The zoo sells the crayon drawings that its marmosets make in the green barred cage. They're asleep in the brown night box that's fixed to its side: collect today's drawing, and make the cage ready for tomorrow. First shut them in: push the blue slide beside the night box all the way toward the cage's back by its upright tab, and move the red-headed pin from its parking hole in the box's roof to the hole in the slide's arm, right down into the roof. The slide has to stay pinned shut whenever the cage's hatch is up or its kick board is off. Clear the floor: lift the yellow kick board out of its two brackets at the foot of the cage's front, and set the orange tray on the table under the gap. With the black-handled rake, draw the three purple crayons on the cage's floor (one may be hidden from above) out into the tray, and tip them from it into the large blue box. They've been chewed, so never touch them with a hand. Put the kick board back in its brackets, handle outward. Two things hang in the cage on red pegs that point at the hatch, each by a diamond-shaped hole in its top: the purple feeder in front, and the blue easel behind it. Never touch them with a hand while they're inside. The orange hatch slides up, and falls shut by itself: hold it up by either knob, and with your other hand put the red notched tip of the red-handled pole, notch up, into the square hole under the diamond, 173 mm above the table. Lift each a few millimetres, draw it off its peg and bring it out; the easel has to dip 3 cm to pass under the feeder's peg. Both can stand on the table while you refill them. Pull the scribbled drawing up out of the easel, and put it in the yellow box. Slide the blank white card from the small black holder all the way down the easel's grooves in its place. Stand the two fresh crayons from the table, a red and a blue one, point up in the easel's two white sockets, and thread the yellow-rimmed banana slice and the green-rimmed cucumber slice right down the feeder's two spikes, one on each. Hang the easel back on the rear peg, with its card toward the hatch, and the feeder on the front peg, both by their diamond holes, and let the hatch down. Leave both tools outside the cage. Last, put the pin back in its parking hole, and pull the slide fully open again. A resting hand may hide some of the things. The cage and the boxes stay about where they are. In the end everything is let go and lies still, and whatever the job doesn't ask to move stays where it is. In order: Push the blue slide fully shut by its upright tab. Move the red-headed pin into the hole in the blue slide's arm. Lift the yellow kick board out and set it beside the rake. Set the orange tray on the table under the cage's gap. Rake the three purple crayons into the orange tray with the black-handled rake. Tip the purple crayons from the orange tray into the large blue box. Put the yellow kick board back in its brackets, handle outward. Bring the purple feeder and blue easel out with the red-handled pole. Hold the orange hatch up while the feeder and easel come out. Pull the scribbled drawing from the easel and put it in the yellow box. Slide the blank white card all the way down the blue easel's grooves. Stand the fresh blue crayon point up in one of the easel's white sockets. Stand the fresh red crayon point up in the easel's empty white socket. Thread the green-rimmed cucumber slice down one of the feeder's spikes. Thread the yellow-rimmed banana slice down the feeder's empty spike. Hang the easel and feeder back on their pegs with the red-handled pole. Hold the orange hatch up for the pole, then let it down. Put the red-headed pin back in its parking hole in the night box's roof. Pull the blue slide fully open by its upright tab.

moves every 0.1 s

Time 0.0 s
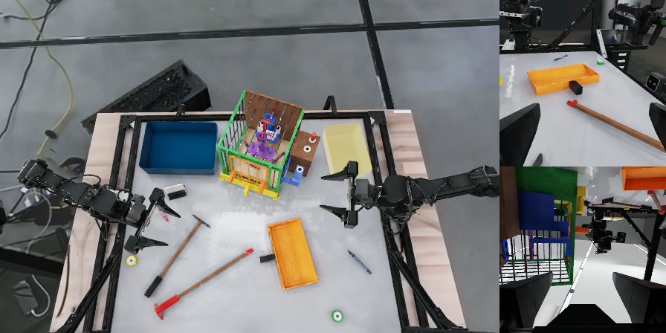C567 R547714322401510513487506401080 L443720296594513468469493405080

R494500504497504493485
R488500508494508486485
R479497514490513477463
R473497518487517470472
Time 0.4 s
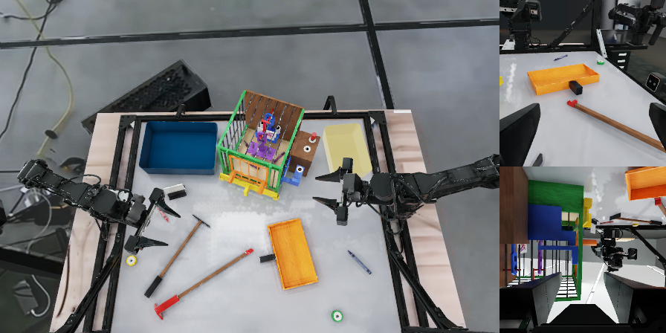C567 R541714326409535524476502403048 L443720296594513468469493405080

R476498516489515473479
R482499512492511479493
R492501506496505489500
R497499502499502497500
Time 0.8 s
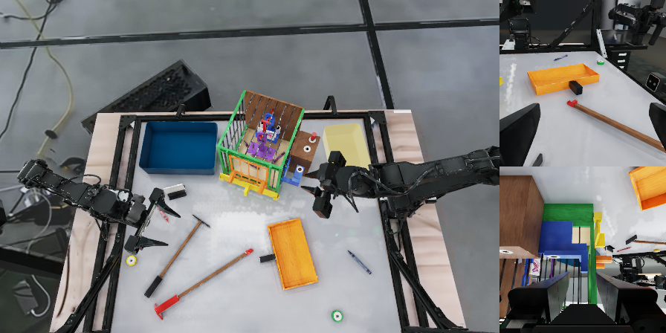C567 R535714331425559531463501407035 L443720296594513468469493405080

hold
hold
hold
hold
R493505502
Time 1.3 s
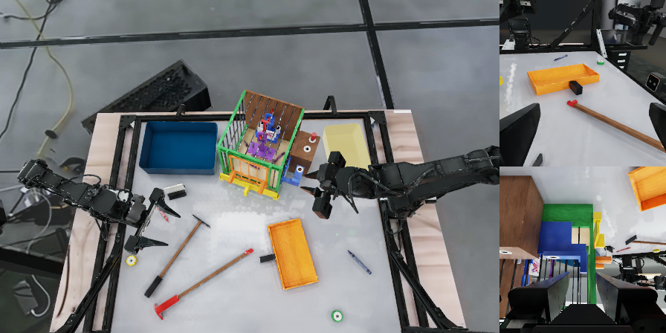C567 R535715330425559531463501407035 L443720296594513468469493405080

R486510505
R482512507
R482512506499499500500
R489507504500499500466
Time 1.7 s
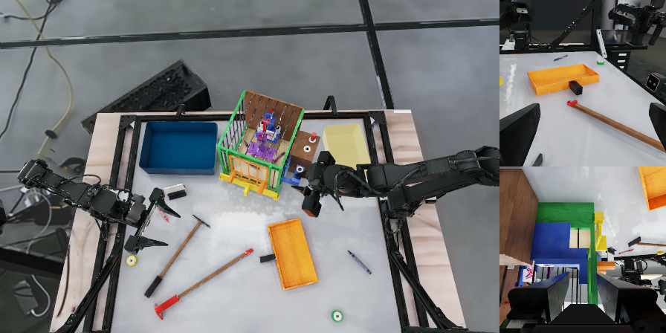C567 R529719333425559531463501407035 L443720296594513468469493405080

R497502501500499500466
R500500500500500500478
R500500500500500500492
R500499500500500501491
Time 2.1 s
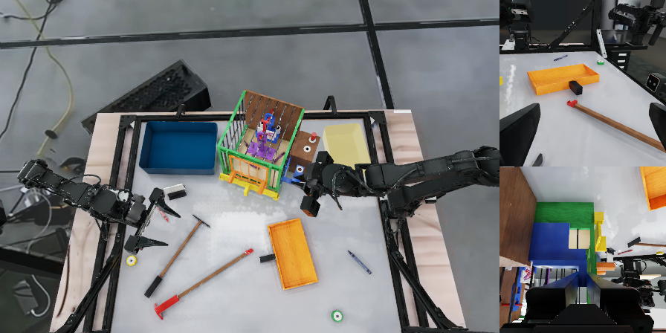C567 R528720333425559530463501407010 L443720296594513468469493405080

R500500500500500500491
R504500509
R507499517
R510500524
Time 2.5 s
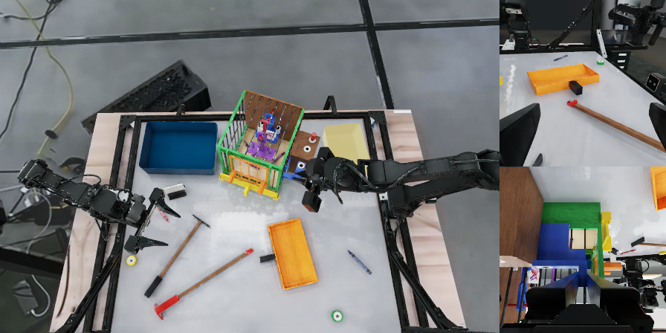C567 R529720337425559530463500407010 L443720296594513468469493405080

R511500525
R511500526
R511500526
R511500524
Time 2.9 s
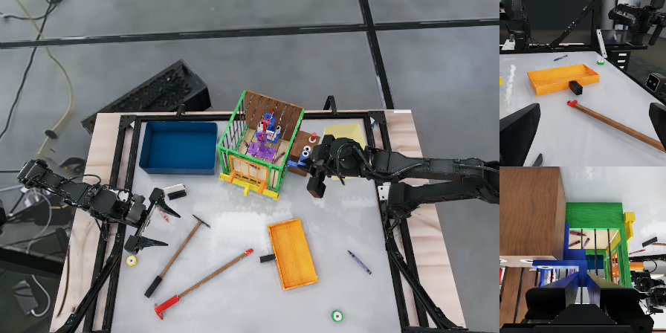C567 R533720348425559530463500407010 L443720296594513468469493405080

R510500522501500500491
R506500513
R502500504
hold
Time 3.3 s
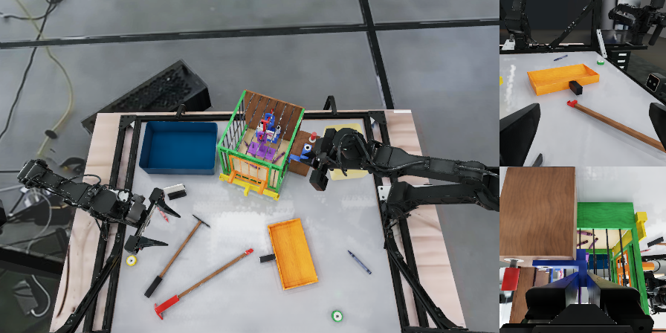C567 R535720352425559530464500407010 L443720296594513468469493405080

hold
hold
hold
R500500500500500500523
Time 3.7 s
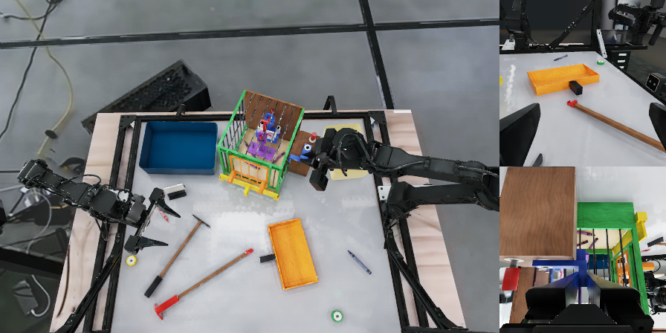C567 R535720352425559530464500407010 L443720296594513468469493405080

R500500500500500500523
R501500500500500500519
hold
hold
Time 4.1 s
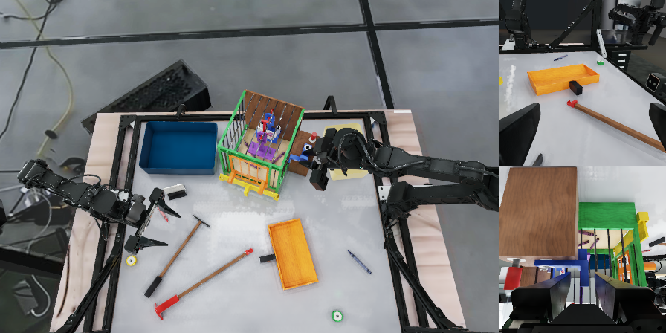C567 R535719352425559530463501407031 L443720296594513468469493405080

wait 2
R507495496
R514490493
R527479496
R535470499
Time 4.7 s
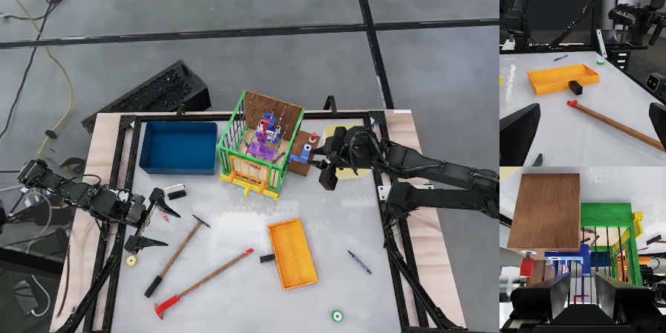C567 R543714351425559531463501407031 L443720296594513468469493405080

R529468515
R520471529
R510495538501500500505
R503522539501499499505
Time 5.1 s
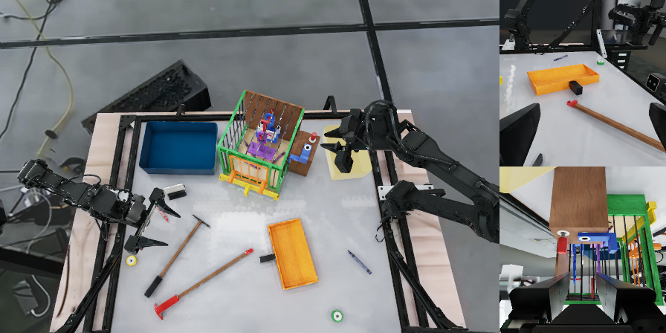C567 R550707362425558531463501407034 L443720296594513468469493405080

R502529530
R502523520
R501510509
R500504503
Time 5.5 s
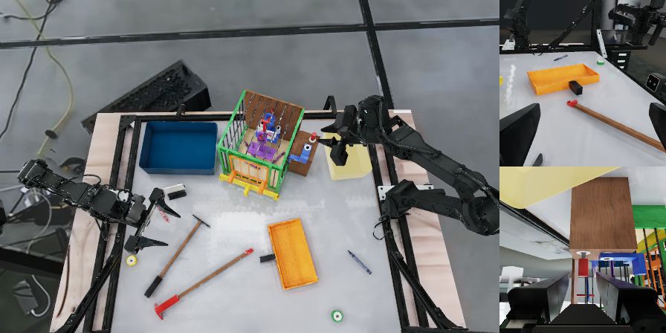C567 R551715369425559530463501407035 L443720296594513468469493405080

hold
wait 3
R494504502
R488508505
R485510506
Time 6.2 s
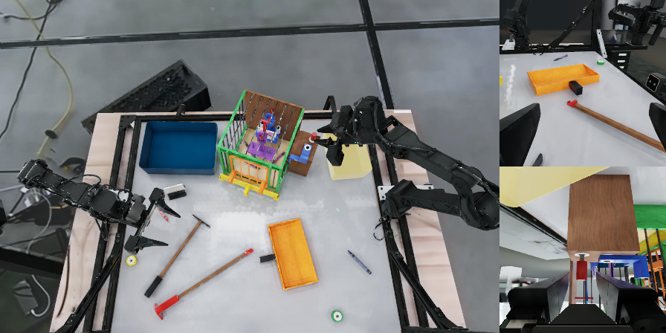C567 R548716370425559530464501407035 L443720296594513468469493405080

R485510506
R491506503500501500465
R497503501499501500465
R500501500499500500477
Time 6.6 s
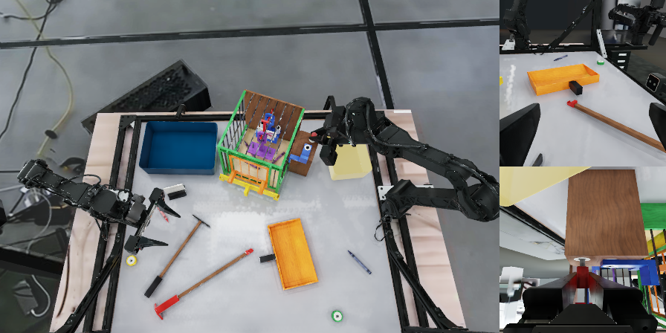C567 R544719371425559530463501407014 L443720296594513468469493405080

R500500500500500500487
R501501500500500500487
R501501500500500500487
R500492500
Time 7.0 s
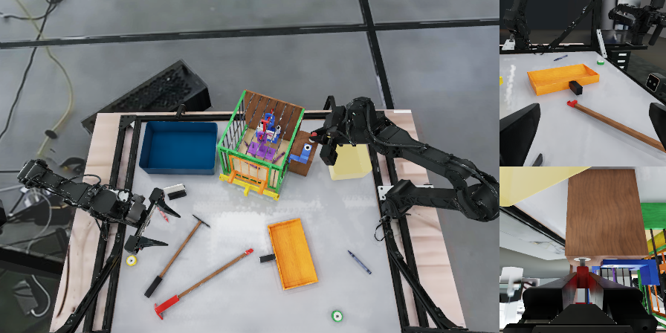C567 R544719371425559530463500407014 L443720296594513468469493405080

R501484500
R500474499
R500471499
R494480489
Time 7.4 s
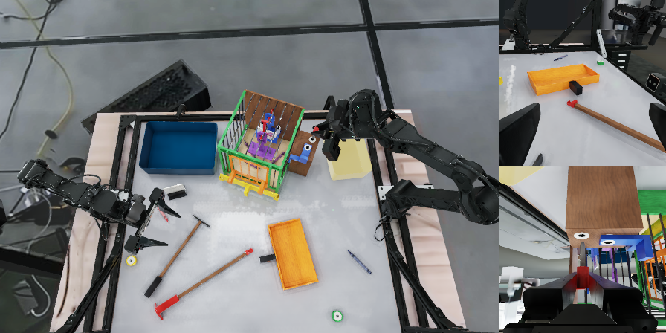C567 R544710370425559530463501407014 L443720296594513468469493405080

R488492479
R487501479
R490503484
R495503491
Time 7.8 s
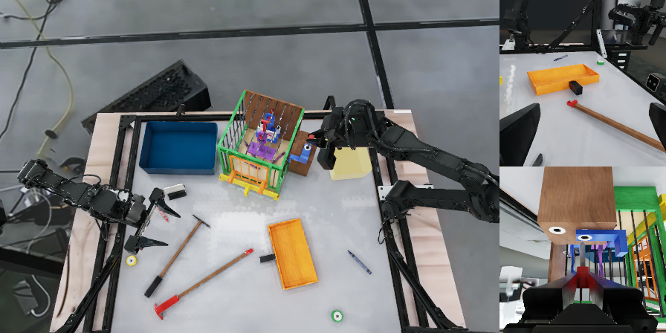C567 R540709364425559530463501407014 L443720296594513468469493405080

R498501497
hold
hold
R500500500500500501490
R499502500500500502490
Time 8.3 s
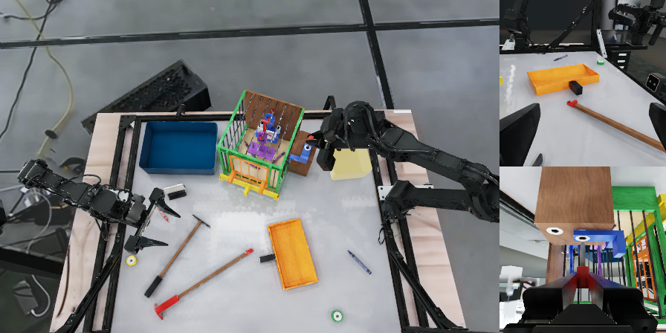C567 R539710363425559530463501407014 L443720296594513468469493405080

R500504500
R500505500
R500505500
R500505500
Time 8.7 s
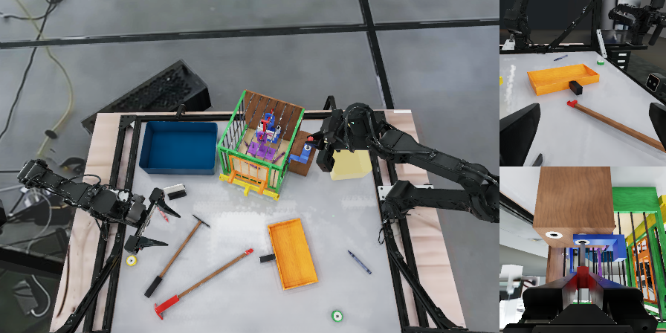C567 R539711363424558531463501407014 L443720296594513468469493405080

R500505499
R500505500
R500505501
R500505501
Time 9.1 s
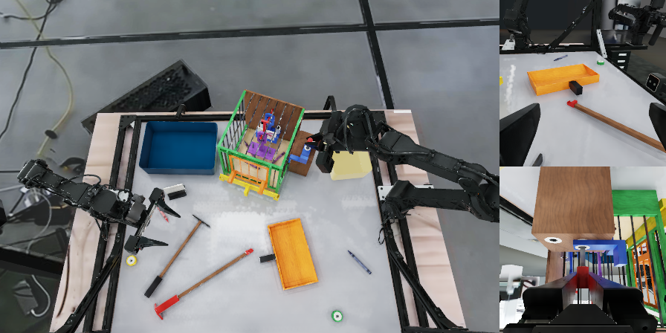C567 R539713363424558530463501407014 L443720296594513468469493405080

R500505500
R500506500
R500505500
R500506499
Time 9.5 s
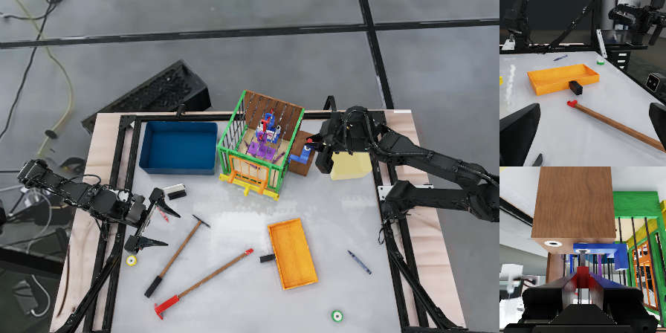C567 R539714363424557531463501407015 L443720296594513468469493405080

R500500500
R500500500
hold
hold
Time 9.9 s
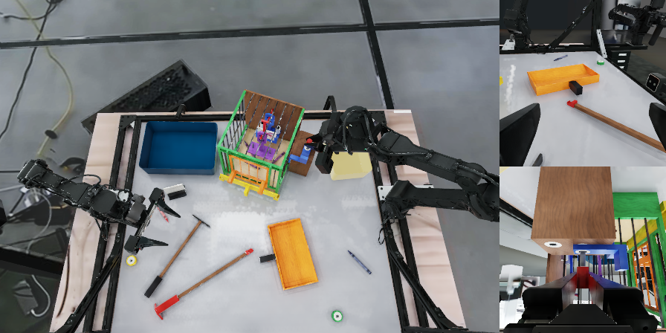C567 R539715363424558531463501407015 L443720296594513468469493405080

hold
R500502500
hold
R500504500
R500505500
